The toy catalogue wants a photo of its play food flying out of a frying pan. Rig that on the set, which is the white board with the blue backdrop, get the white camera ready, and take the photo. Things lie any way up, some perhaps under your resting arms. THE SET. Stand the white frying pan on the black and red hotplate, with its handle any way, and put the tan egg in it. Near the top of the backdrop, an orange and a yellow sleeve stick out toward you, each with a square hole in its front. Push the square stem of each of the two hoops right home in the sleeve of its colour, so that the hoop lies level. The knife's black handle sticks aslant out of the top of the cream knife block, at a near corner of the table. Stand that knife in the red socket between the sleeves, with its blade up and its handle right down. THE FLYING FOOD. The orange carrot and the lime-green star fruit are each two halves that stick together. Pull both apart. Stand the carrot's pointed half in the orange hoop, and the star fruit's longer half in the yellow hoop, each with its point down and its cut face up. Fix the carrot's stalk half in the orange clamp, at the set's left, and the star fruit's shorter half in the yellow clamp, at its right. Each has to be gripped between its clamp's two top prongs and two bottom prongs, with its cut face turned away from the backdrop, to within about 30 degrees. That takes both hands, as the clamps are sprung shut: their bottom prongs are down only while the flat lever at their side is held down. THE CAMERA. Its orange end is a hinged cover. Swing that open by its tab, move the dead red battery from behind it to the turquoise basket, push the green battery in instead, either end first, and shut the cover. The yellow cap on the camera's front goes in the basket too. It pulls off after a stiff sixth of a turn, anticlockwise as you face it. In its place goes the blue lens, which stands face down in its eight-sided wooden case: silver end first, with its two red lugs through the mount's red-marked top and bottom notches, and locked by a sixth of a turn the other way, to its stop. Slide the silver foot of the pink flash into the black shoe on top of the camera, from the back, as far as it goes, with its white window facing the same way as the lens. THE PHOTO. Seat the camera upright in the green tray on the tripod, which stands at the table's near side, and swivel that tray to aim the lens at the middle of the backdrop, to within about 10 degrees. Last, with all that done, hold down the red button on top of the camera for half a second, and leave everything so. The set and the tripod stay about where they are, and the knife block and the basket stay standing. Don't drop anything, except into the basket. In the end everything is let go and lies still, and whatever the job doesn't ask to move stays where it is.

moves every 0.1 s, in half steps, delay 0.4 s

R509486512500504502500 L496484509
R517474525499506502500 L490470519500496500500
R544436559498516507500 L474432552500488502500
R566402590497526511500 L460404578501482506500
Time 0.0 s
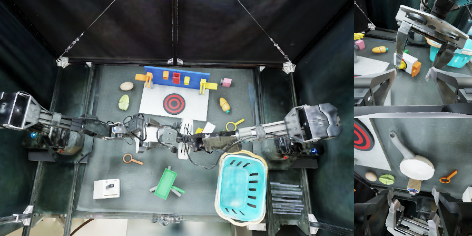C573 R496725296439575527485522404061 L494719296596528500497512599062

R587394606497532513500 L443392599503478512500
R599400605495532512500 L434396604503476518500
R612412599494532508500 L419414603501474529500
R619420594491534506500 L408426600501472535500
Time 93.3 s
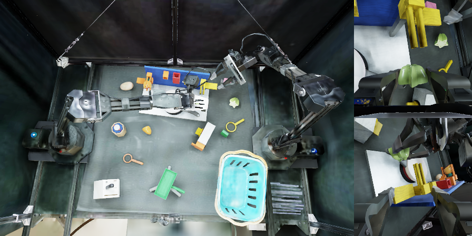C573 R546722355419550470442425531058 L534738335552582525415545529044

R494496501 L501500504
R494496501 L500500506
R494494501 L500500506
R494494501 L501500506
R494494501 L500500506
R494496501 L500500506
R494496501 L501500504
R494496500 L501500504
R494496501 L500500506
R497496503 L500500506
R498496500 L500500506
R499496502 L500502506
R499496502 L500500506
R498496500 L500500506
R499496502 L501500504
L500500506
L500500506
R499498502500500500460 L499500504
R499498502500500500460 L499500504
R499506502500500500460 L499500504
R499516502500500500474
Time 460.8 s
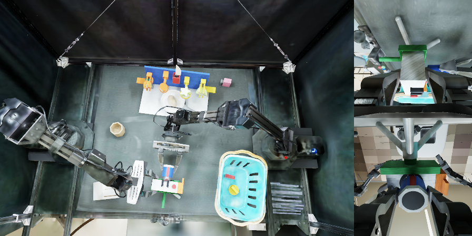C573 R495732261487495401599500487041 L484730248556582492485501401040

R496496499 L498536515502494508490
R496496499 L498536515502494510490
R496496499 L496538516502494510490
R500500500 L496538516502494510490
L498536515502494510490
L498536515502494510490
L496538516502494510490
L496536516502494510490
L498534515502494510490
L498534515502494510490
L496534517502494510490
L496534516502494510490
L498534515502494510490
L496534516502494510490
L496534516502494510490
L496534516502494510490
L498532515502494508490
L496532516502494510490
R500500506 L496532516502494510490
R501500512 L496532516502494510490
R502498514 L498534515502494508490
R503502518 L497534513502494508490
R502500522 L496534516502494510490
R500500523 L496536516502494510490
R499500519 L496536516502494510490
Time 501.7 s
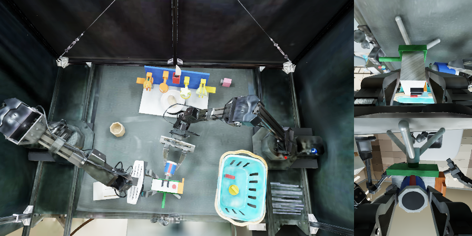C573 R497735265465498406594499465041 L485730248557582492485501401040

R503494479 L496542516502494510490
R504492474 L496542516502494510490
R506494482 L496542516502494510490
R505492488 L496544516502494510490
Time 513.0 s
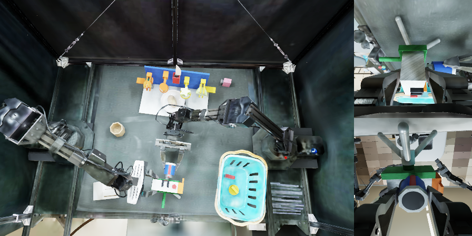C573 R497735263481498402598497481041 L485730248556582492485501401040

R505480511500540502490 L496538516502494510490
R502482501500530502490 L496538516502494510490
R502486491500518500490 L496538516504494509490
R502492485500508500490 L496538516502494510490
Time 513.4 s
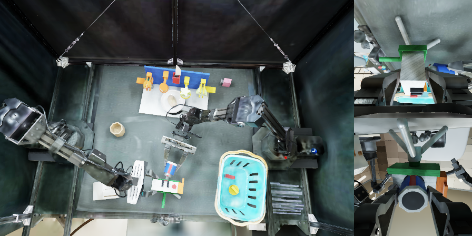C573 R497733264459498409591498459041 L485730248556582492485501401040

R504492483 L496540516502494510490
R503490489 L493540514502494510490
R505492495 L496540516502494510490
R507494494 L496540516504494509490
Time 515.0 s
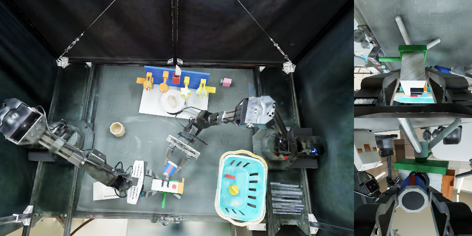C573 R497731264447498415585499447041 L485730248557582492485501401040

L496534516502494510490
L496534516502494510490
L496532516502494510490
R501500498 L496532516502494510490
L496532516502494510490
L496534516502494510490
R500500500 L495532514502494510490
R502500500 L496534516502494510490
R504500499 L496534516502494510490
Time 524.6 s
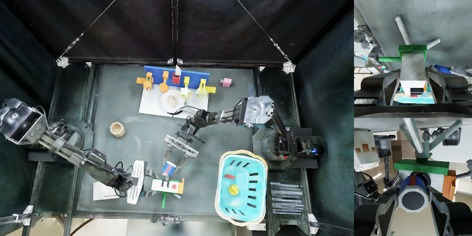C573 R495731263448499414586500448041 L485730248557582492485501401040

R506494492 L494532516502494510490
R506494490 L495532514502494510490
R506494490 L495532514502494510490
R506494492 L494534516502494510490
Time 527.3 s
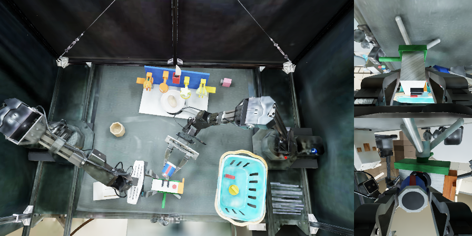C573 R496731263448499415585500448041 L485730248557582492485501401040

R504496493 L494538516502494510490
R502496493 L496536516502494510490
R501498496 L494536516502494510490
L494536516502494510490
R500498500 L494534516502494510490
R500500498 L494536516503494512490
L494536516502494510490
L495534514502494510490
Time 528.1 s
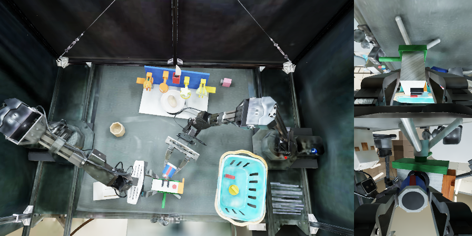C573 R496730262448499415585500448041 L485730248557582492485501401040

L494536516504494509490
R500500498 L494536516502494510490
L494538516502494510490
R501500496 L494538516502494510490
L494540516504494509490
L494542516504494509490
L493544514502496510490
L495544514502496510490
R500500498 L494544516503494512490
R499502496 L493542514503494512490
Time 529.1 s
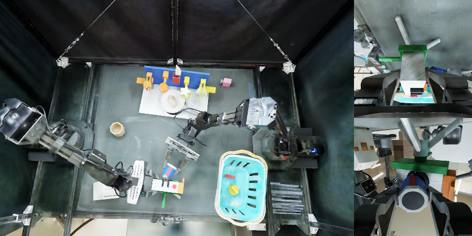C573 R496730261448499415585500448041 L485730248557582492485501401040

L494540516505496511490
R500500500 L494536516502494510490
L493534514502494510490
L493534514502494510490
L493534514502494510490
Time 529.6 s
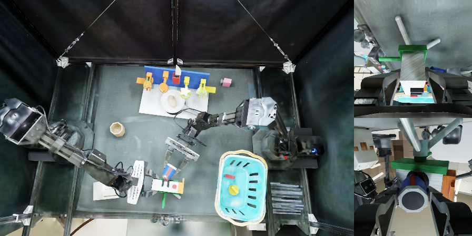C573 R496730261448499415585500448041 L485730248557582492485501401040

L493534514502494510490
L493534514502494510490
L494536516503494512490
L493534514502494510490
L494536516502494510490
L493536514502494510490
L493536514502494510490
L493536514504494509490
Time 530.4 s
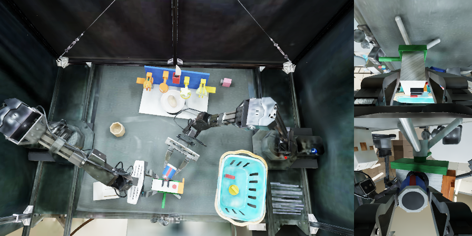C573 R496730261448499415585500448041 L485730248557582492485501401040

R500500498 L493536514502494510490
R499498496 L494538516504494509490
L494540516505494511490
R499498494 L494542516502494510490
R500500492 L493542514502496510490
R500500492 L493544514502496510490
R500498492 L494542516505494511490
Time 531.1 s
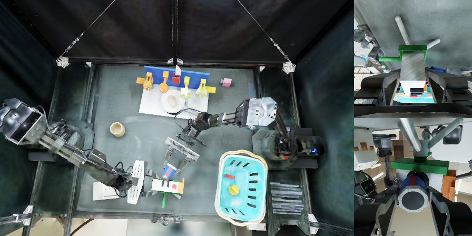C573 R496730261448499415585500448041 L485730248557582492485501401040

R500500494 L494538516502494510490
R500500492 L494536516502496510490
R500498492 L494536516505494511490
R504500491 L494534516502494510490
R505500488 L493534514502494510490
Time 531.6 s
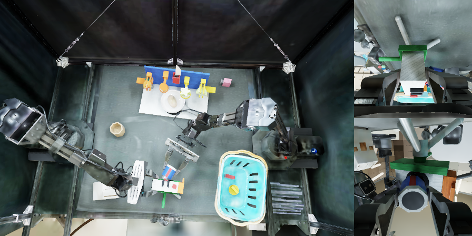C573 R496730260448499415585500448041 L485730248557582492485501401040

R509500485 L494536516504494509490
R511500485 L493538514502494510490
R510498483 L494540516502494510490
R510500483 L493542514502494510490
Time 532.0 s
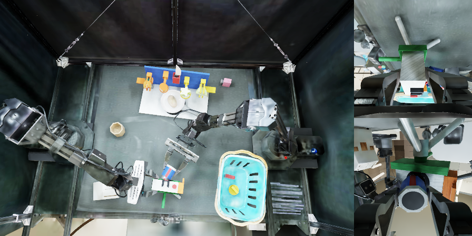C573 R495730260447499415585500447041 L485730248557582492485501401040

R510500483 L494544516502494510490
R512500481 L493542514502494510490
R513500478 L493542514503494512490
R513500478 L494540516504494509490
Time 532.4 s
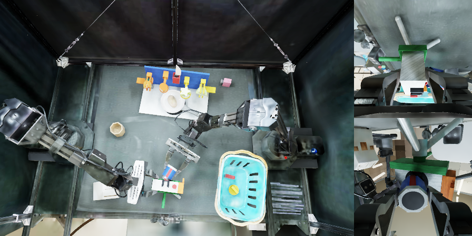C573 R496730260446499416584500446041 L485730248557582492485501401040

R513500478 L494540516505494511490
R514500476 L494540516503494512490
R511500477500486500490 L493542514503496512490
R504498476500478500490 L493542514502494510490
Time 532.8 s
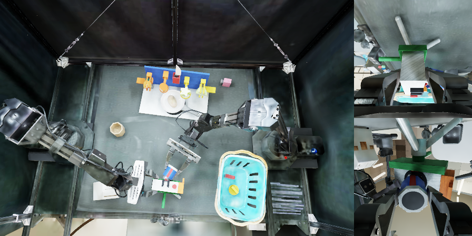C573 R497730260445499416584500445041 L485730248557582492485501401040

R502498477500472500490 L493538514502494510490
R502504475500470500490 L494540516502494510490
R500506475500470500490 L494542516503494512490
R499508473500470498490 L493542514502494510490
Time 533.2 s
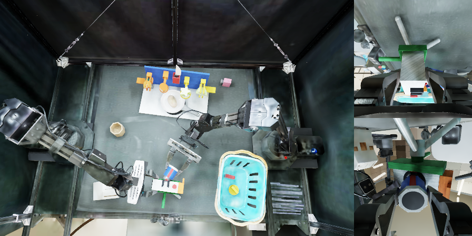C573 R497730260448500415585500448041 L485730248557582492485501401040

R500510475500470498490 L494544516502494510490
R498510476500470498490 L494544516503494512490
R500510475500470500490 L492544518503492512490
R498510478498470500490 L492544518503492512490
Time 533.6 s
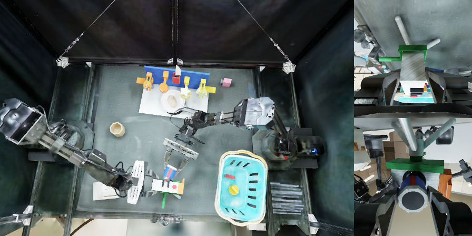C573 R496730260459500409591501459041 L485730248557582492484501401040

R498508478498470499490 L492546518503492512490
R498508478498470499490 L492546518503492512490
R500510475500478498490 L492546518503492512490
R502508475500486500490 L492546518503492512490
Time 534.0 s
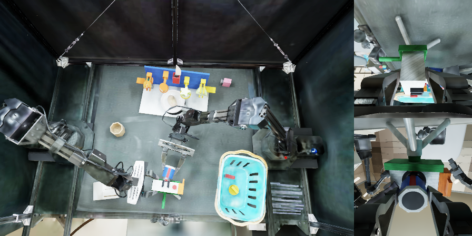C573 R495730260473500404596501473041 L485730248557582491484501401040

R502508477500492498490 L492546518505492511490
R504508474500492498490 L492546518503492512490
R502508475500494498490 L492546518503494512490
R502510477500494498490 L492548518505494511490
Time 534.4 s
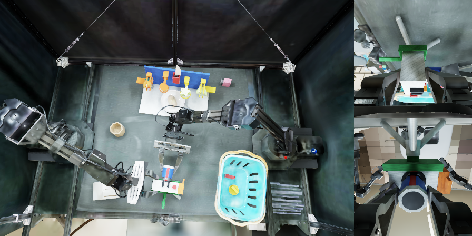C573 R494730260482499402598501482041 L485730248557582491484501401040

R504508474500494498490 L492548518505494511490
R504508474500494498490 L492548518503494512490
R504510474500494498490 L492546518503494512490
R504508474500494498490 L492546518503494512490
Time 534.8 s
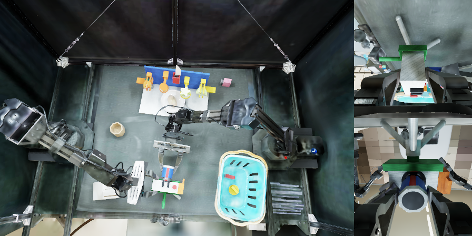C573 R494730260482500402598501482041 L485730248557582492484501401040

R500500500500500500490 L492544518505494511490
R500500500 L492542518505494511490
L492542518503494512490
L492540518503494512490
L494538518503494512490
L492536518503492512490
L492536518503492512490
L492536518505492511490
L492538518505492511490
L494538518503492512490
L494540518502494510490
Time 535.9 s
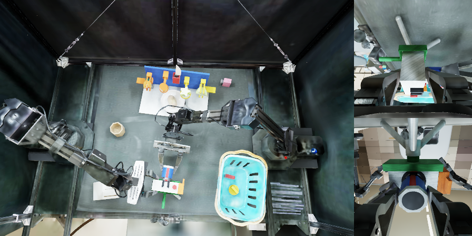C573 R494730260482500402598501482041 L485730248557582491484501401040

L492542517503494512490
L492544518503494512490
L492544517503494512490
L494540518504494509490
L492538517503492512490
R501500498 L492538517503494512490
R503500495500498500490 L494538518505494511490
R505500495 L492538518502492510490
R504498493500496500490 L492538518503492512490
R504498493 L492540517503494512490
R504498493500494500490 L494540516502494510490
R502496493 L494540518502492510490
R504502491 L492540518503492512490
R503504489 L492540517503494512490
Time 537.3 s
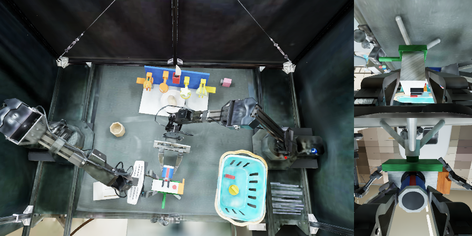C573 R495730260483500401599501483041 L485730248557582491484501401040

R502504491 L494540518504494509490
R503504489 L494540518502494510490
R501502487 L492542517503494512490
R499500488 L494542518502494510490
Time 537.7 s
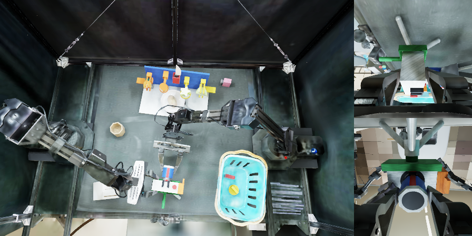C573 R495730260484500401599501484041 L485730248557582492484501401040

R499502488 L492540517503492512490
R499500488 L492540518505494511490
R498502486 L494540518503492512490
R498500486 L492538517503494512490
R498500486 L492540518503494512490
R500502485 L492538518502492510490
R500502485 L492536518503492512490
R500502485 L494536518505494511490
R500502485 L492536517502494510490
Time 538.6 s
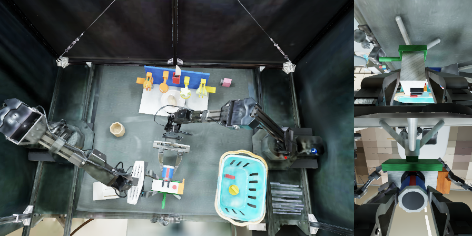C573 R495730260485500401599502485041 L485730248557582491484501401040

R500502485 L492538518502492510490
R500502485 L494540518502492510490
R500502484 L494542518504494509490
R500502485 L492544518503492512490
R500502485 L492544518503492512490
R500500500500500500490 L492544517503494512490
R500500500 L494546518503494512490
L494546518503494512490
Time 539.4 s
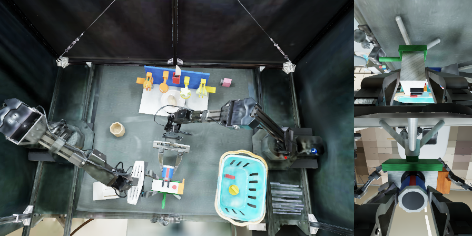C573 R495730260484500401599502484041 L485730248557582492484501401040

L492542518503492512490
L492540518505494511490
L492538518505494511490
L492534517502494510490
L492536517503494512490
L494536518503492512490
L492536518503492512490
L492536517504494509490
L492538518502492510490
R500500498496500501490 L492540518502492510490
R500500498494500501490 L494542516502494510490
R500504500492500502490 L492544517505494511490
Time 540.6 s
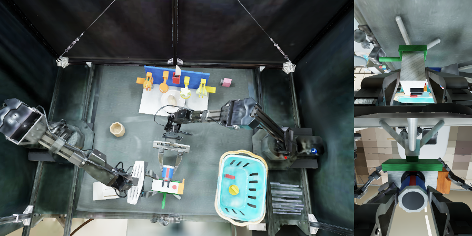C573 R495730260484500401599501484041 L485731248557582491484501401040

R500504500488500503490 L494544518505494511490
R500504500490500502490 L492544517503494512490
R500506498 L492546517503494512490
R500506498 L494544518502494510490
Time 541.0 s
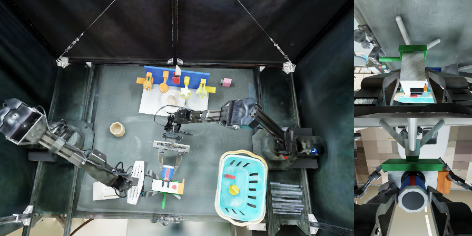C573 R495730260484499401599501484041 L485731248557582492485501401040

R500508500 L494544518502494510490
R500506500 L492544517505494511490
R500510498 L492540518503494512490
R500510498 L492542518503492512490
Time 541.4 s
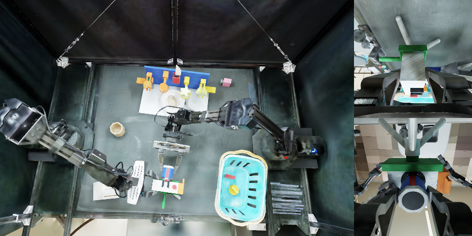C573 R495730260484495401599501484041 L485731248557582492484501401040

R500512500 L492542518505492511490
R500512498 L492540518505494511490
R501512498 L492540517503494512490
R501510498502498500490 L492542518505494511490
R500508502504500499490 L492542518503494512490
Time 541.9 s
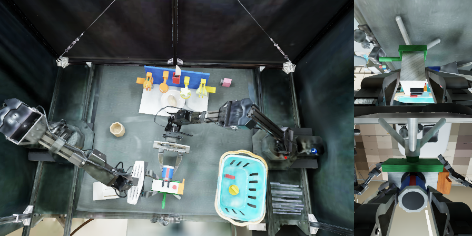C573 R494730260484495401599502484041 L485731248557582491484501401040

R499506502506500499490 L492542518503494512490
R499502504506500500490 L492542518503492512490
R500500506508500500490 L494538518503492512490
R501498504508500500490 L492538518505494511490
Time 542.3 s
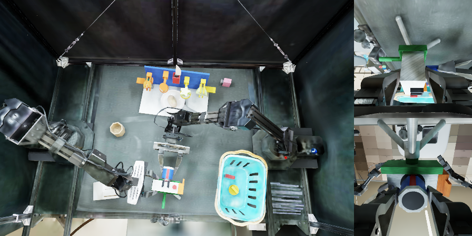C573 R495731259485495401599501485041 L485731248557582491484501401040

R501498504506500500490 L492536518505494511490
R501498506 L492536518505494511490
R501498506 L492538518503492512490
R501498506 L494540518502492510490
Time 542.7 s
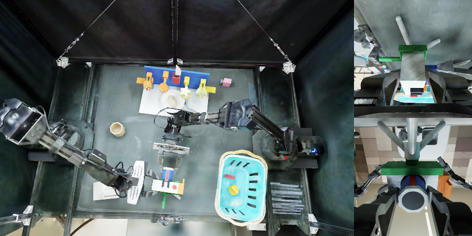C573 R494731258485498401599501485041 L485731248557582491484501401040

R501496506 L492542518505494511490
R501498506 L492542518505494511490
R501498506 L492542518505494511490
R501498506 L492542518505494511490
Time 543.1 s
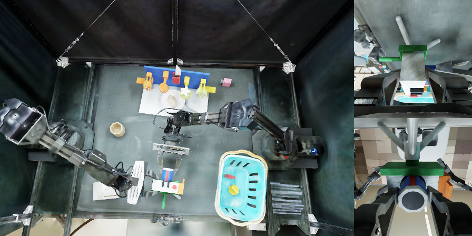C573 R494731258485499401599501485041 L485731248557582491484500401040

R500498506 L492542518505494511490
R501498504 L492544518505492511490
R501498504 L492544518505494511490
L492544518505494511490
R500500500 L494544518502494510490
L492546518503494512490
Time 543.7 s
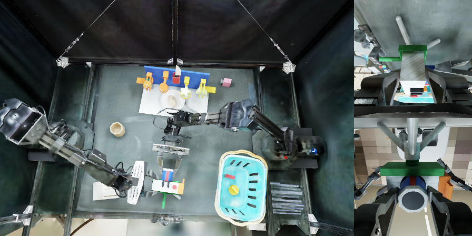C573 R494731257485500401599501485041 L485731248557582491485500401040

L492544518505494511490
L492544518505494511490
L492542518505494511490
L492542518503494512490
L492544518503494512490
L494542518503494512490
L492540518503492512490
L492538518503492512490
L492536518503494512490
L492534518503494512490
L492534518505492511490
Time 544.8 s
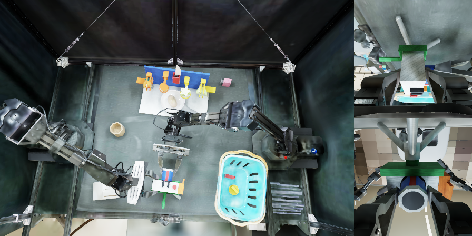C573 R494731257485500401599501485041 L485731248557582491484501401040

R500500498 L492534518502492510490
R501500496 L492536518502492510490
R500500494 L492538517502492510490
R500500494 L494540518504492509490
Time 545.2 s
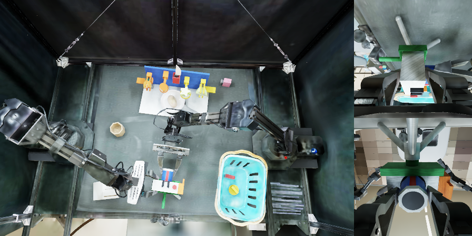C573 R494731257484500401599501484041 L485731248557582491484501401040

R500500494500498498490 L492544518505494511490
R499500490 L494544518503494512490
R500500492 L492544518503494512490
R499500490500496498490 L492542518502494510490
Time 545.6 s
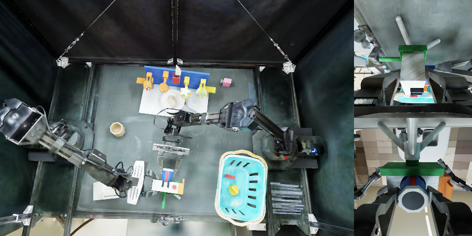C573 R494731257484500401599501484041 L485731248557582492485501401040

R499500488 L494538518502494510490
R498500486 L495536520504494509490
R498500484500496500490 L494536518502494510490
R498500484 L492538518503494512490
R499502482 L494534518502494510490
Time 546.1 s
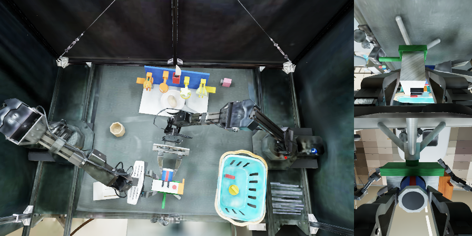C573 R494731257484500401599501484041 L485731248557582492485501401040

R499500482 L492536518503492512490
R499500482 L492534518502492510490
R501500479 L492532518502492510490
R499500480 L494534516502494510490
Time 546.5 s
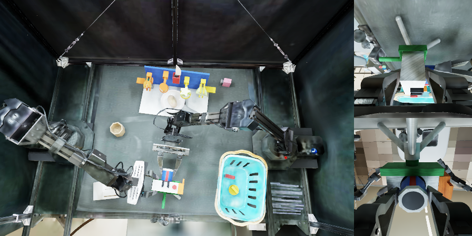C573 R494731257485500401599501485041 L485731248557582491484501401040

R498500478 L492536518502492510490
R498500478 L492538518505492511490
R500502475 L492538518505494511490
R500500475 L494538518502492510490
R500500475 L494540518502494510490
R499500473 L492542518503494512490
R500500475 L492542518502494510490
R500500475 L494540518502492510490
R499500473 L493540520502492510490
R499500473 L495540520502492510490
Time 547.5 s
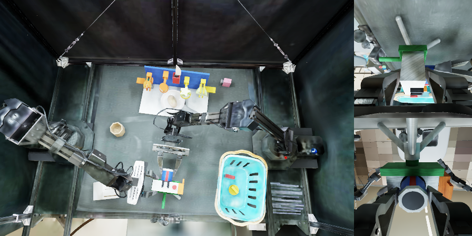C573 R494731257484500401599501484041 L485731248557582491484501401040

R499502473 L493542520503492512490
R497502474496492501490 L493544520505492511490
R498502476494490501490 L493542520503492512490
R500504475493490496490 L495544520503492512490
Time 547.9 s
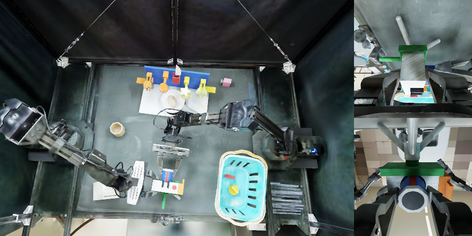C573 R494731257485500401599501485041 L485731248557582491484501401040

R499504480494494491490 L493544522505492511490
R501504479495494487490 L493542522505492511490
R501504479496494483490 L493542522505492511490
R501502481495494481490 L493544522505492511490
R502504483495496479490 L493544522505494511490
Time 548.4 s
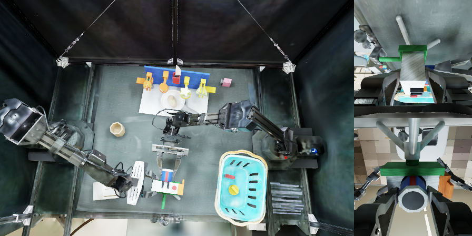C573 R494731257486499401599499486041 L485731248557582491484500401040

R500504485494496477490 L495546522505494511490
R500504485494496477490 L495546522505494511490
R502504483494496477490 L495546522503492512490
R502504483494496477490 L493546522505492511490
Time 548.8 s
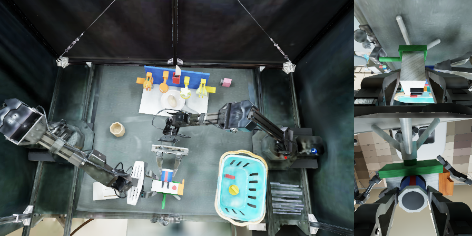C573 R494731257487499401598488487041 L485731248557582491484500401040

R500504485494496477490 L493544522505492511490
R502504485494496477490 L494544524505492511490
R502504485494496468490 L495542522503494512490
R502504485492496459490 L495544522503494512490
